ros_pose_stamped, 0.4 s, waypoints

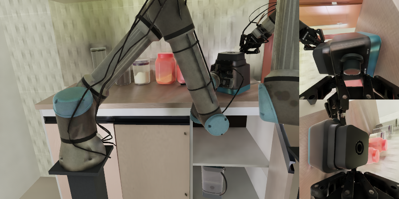R 597 -265 872, 47 55 -69, 45 53 72, 0. L 486 -138 776, 94 -32 -12, -7 15 -99, 47. Camera -581 55 1019, 94 14 -31, 12 -99 -6
right_pose: {position: {x: 0.5975, y: -0.2654, z: 0.8721}, orientation: {x: 0.315, y: 0.865, z: 0.367, w: 0.136}}
right_gripper: {position: 0.0000}
left_pose: {position: {x: 0.4857, y: -0.1383, z: 0.7757}, orientation: {x: -0.397, y: 0.633, z: -0.516, w: 0.419}}
left_gripper: {position: 0.0475}

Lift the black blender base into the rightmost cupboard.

right_pose: {position: {x: 0.5951, y: -0.2618, z: 0.8840}, orientation: {x: 0.315, y: 0.865, z: 0.368, w: 0.131}}
right_gripper: {position: 0.0002}
left_pose: {position: {x: 0.4851, y: -0.1384, z: 0.7895}, orientation: {x: -0.398, y: 0.632, z: -0.517, w: 0.419}}
left_gripper: {position: 0.0067}
